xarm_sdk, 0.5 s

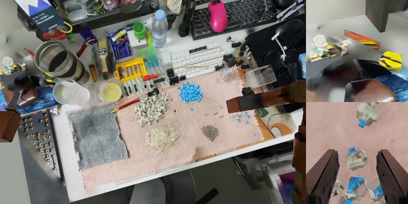R 405 -352 24, 1 0 -100, 17 -99 0, 25. L 421 465 129, 93 0 -36, -1 -100 -3, 84. Camera 322 -42 694, 14 2 -99, 1 -100 -2
right.set_servo_cartesian([405.2, -351.8, 24.0, 179.9, -0.5, 9.8])
right.set_gripper_position(257)
left.set_servo_cartesian([421.0, 465.4, 129.0, -174.9, -68.6, -5.5])
left.set_gripper_position(850)

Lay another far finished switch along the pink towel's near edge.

right.set_servo_cartesian([404.3, -351.8, 14.1, 179.9, -0.5, 9.8])
right.set_gripper_position(13)
left.set_servo_cartesian([422.5, 466.6, 131.2, -174.9, -68.7, -5.5])
left.set_gripper_position(848)
